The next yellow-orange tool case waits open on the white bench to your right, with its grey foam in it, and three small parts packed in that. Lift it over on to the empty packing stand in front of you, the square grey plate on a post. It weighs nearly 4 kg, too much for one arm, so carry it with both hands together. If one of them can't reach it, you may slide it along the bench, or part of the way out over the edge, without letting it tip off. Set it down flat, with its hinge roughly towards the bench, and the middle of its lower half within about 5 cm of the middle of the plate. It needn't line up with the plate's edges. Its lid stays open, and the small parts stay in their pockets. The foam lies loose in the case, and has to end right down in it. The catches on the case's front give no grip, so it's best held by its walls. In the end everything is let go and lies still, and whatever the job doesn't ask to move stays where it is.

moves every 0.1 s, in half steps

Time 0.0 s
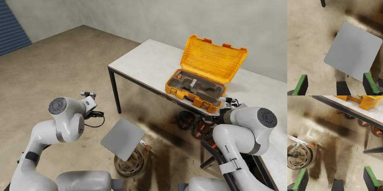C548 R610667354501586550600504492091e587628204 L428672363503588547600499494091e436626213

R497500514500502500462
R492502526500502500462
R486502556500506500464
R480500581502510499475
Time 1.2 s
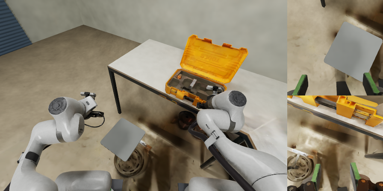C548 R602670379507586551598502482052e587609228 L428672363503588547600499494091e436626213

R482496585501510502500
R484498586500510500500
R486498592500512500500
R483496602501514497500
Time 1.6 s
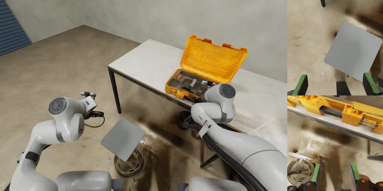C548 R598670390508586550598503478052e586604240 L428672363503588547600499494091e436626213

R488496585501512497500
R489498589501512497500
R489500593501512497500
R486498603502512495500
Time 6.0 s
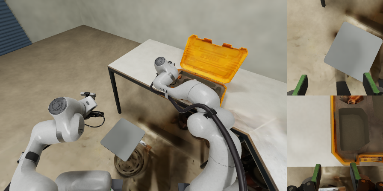C548 R555687466529584546584500446052e580626326 L428672363503588547600499494091e436626213

R503498503
hold
hold
hold
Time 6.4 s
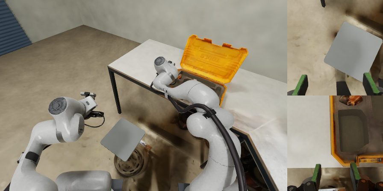C548 R555686467530584546584500445052e580626326 L428672363503588547600499494091e436626213

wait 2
R508508510
R514516521501500497500
R527534539505500496500
R537548555507500495500
R530546555508500497500
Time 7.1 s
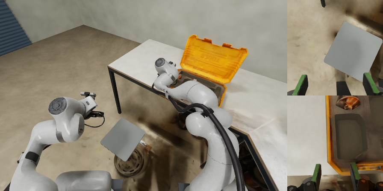C548 R560691471533583546583498444052e580629329 L428672363503588547600499494091e436626213

R526556561510500498500
R522562560510498498500
R514552550508498499500
R512556545507498502500
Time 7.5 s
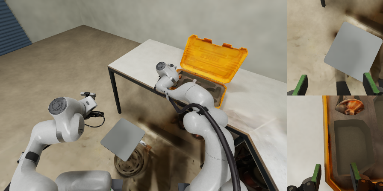C548 R564700477535581547582497443052e580636333 L428672363503588547600499494091e436626213

R509552542505498502500
R506540534505496502500
R505536532505496502500
R505532530505496502500
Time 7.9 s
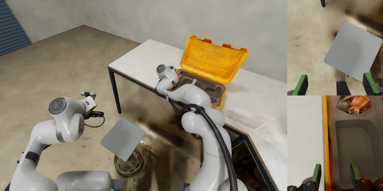C548 R566707480535581547582497443052e580641336 L428672363503588547600499494091e436626213

R503524526505496502500
R502518523505496502500
R501514521505496502500
R500508517505496502500
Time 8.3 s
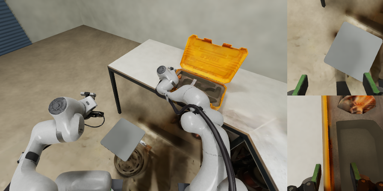C548 R567710482535580548582498443052e580643338 L428672363503588547600499494091e436626213

R499504515
R498500511
R498500511
R497498510503498503460
